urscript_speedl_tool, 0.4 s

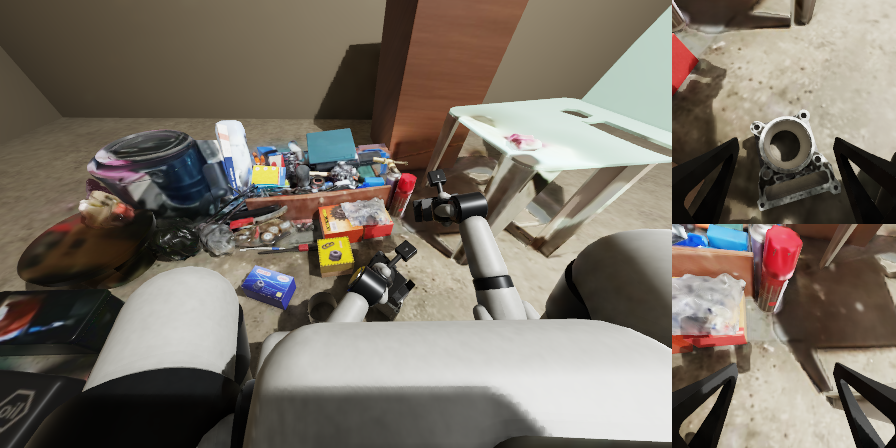R 315 478 528, 9 67 73, 98 -19 6, 89. L 189 582 335, 59 71 38, 56 -2 -83, 89. Base. Camera 726, 0 73 69, 100 -1 0

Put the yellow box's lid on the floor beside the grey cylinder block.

speedl(in_tool([0.000, 0.000, 0.000, 0.00, 0.00, 0.00]), a=5) # right
rq_move(2) # right
speedl(in_tool([-0.003, -0.006, -0.001, 0.03, -0.02, 0.01]), a=5) # left
rq_move(1) # left
set_base([0.000, 0.000, 0.000])
